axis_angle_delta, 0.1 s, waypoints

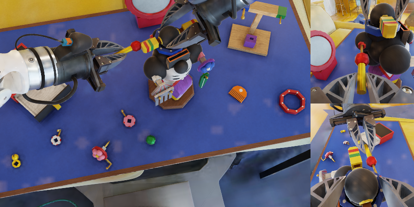R 437 -58 438, -7 76 -65, 100 9 0, 45. L 439 54 388, 32 -83 -45, -94 -34 -3, 11. Camera 78 31 1036, 34 -5 -94, -15 -99 0

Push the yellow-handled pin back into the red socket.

right position: 0.0 0.0 0.0; rotation: -0.10 -0.17 -0.98 0.5; gripper: 0.0
left position: 0.4 -1.3 -0.1; rotation: 0.82 0.20 -0.54 0.1; gripper: 0.0
